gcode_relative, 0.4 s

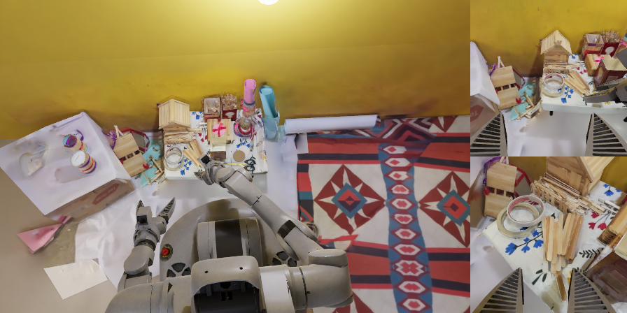R 516 92 50, 45 35 -82, 61 -79 0, 70. L 338 261 218, 76 -3 -65, -2 -100 1, 119. Camera 33 -26 1411, 36 -2 -93, -10 -99 -1

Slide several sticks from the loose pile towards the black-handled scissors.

T1 G91 G1 X0.1 Y-0.4 Z-0.5 A0.0 B0.0 C0.0 S72.2
